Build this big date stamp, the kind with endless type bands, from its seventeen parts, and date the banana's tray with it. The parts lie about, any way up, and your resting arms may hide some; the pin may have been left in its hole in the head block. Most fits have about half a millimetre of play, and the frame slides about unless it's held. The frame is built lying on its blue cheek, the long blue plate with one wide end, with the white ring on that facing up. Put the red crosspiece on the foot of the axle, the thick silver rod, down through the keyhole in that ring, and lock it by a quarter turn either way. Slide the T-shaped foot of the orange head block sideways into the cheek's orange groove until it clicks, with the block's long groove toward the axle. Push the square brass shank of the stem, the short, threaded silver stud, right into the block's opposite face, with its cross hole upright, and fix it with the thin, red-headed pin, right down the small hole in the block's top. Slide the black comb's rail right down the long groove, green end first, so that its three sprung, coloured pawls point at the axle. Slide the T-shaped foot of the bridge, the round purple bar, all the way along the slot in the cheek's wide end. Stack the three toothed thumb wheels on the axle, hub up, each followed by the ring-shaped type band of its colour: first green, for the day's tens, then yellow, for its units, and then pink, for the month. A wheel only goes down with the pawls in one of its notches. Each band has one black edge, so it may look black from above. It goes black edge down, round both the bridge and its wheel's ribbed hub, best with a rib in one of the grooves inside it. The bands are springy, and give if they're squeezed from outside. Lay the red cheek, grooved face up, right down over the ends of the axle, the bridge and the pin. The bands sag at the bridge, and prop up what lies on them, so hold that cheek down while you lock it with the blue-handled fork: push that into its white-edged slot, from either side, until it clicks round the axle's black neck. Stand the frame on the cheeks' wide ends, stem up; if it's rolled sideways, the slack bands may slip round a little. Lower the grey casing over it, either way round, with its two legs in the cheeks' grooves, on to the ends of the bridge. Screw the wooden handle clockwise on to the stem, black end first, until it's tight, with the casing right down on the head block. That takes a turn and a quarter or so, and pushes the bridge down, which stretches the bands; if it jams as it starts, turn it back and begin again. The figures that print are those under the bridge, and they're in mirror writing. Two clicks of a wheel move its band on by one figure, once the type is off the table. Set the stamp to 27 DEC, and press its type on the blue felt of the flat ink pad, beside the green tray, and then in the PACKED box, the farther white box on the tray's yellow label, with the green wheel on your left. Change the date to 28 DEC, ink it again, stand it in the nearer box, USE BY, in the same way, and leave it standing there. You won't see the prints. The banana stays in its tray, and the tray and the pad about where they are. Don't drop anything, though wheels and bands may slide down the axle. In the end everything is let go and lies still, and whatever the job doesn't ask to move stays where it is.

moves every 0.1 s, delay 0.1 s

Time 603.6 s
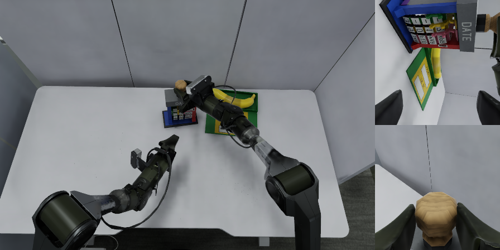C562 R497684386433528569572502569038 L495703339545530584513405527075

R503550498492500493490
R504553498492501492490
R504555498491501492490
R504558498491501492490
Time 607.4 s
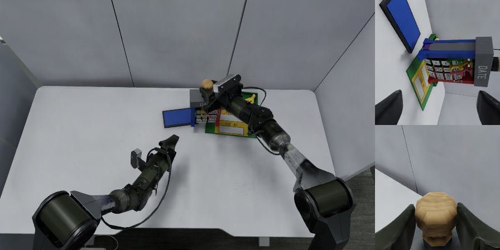C562 R521676380443534575580503560038 L495703339545530584513405527075

R555471485507506505490
R548471487507504505490
R541473488508503505490
R526480492508501505490
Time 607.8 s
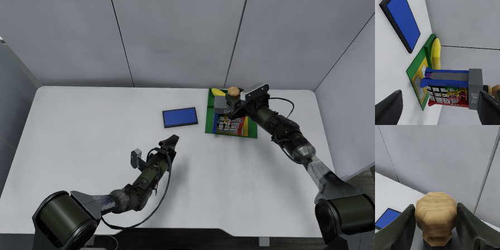C562 R542678375451536580586503551038 L495703339545530584513405527075

R513487495508499505490
R502493499508498505490
R495496501508497505490
R492493503508497506490
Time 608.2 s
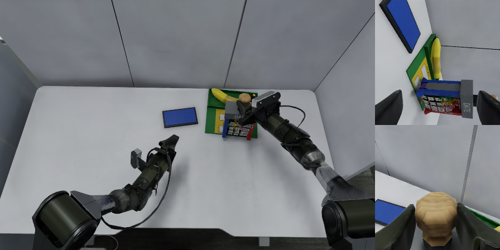C562 R549683372454536581587503548038 L495703339545530584513405527075

R492489503508497506490
R493485503507497505490
R493484502506497504490
R493484502506497504490
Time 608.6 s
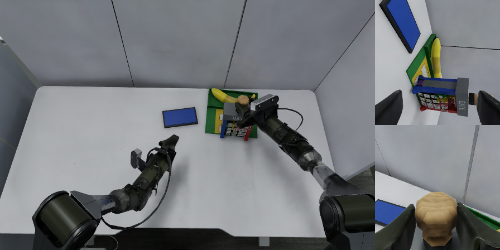C562 R548685372453534581587503549038 L495703339545530584513405527075

R493484502506497504490
R494484502506498503490
R494484501505498504490
R495485501505498503490
